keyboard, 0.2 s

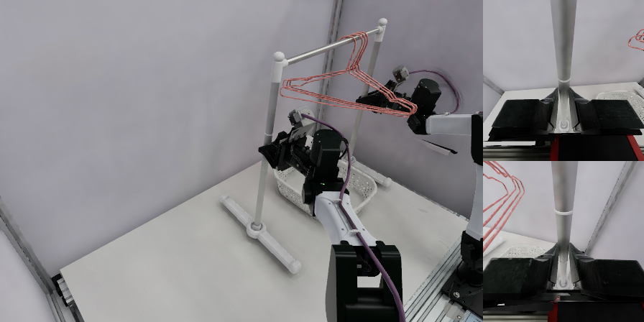R 424 526 1044, -82 -14 55, 56 -2 83, 19. L 67 492 699, -63 -6 77, 77 8 63, 19. Camera 829, 0 61 79, 100 0 0

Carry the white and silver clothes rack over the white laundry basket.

R> f7 x19 L> f7 x19
